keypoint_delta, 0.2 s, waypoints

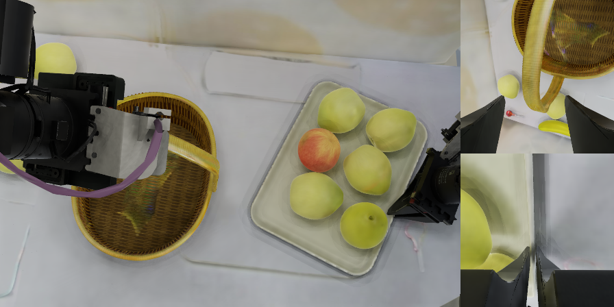R 287 854 235, -38 90 19, 80 43 -43, 6. L -151 550 243, 42 84 33, -10 41 -91, 59. Camera 869, 1 93 36, 100 -1 0

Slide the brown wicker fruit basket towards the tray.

R500500500505502498496497502 L497501509504501497507496504
